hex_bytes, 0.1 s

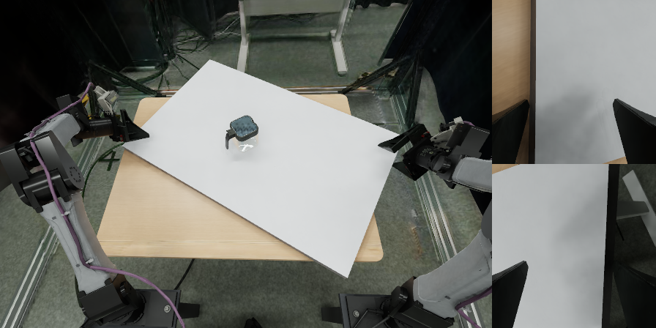R 409 676 415, -17 62 76, 63 67 -40, 87. L -404 685 534, 68 49 54, 73 -50 -47, 87. Camera 724, -4 86 50, 100 5 0

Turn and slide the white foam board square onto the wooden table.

8237E282E82A7E27E00007BB8277D28137EE7D5000
